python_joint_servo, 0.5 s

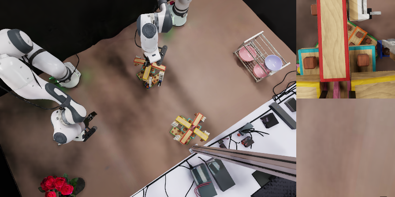R joints -65 4 59 -140 17 123 -27, 397 -499 145, -27 31 -91, 14 -92 -36, 87. L joints 49 -47 -89 -107 -48 101 -64, 312 29 284, 0 0 -100, 60 -80 0, 23. Camera 724 -233 1329, -19 12 -97, 53 85 0
right.servo_j([-1.136, 0.064, 1.036, -2.449, 0.290, 2.149, -0.476])
right.gripper.move(0.087)
left.servo_j([0.856, -0.821, -1.557, -1.867, -0.834, 1.763, -1.120])
left.gripper.move(0.023)

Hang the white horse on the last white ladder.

right.servo_j([-1.215, -0.048, 0.970, -2.505, 0.247, 2.210, -0.179])
right.gripper.move(0.088)
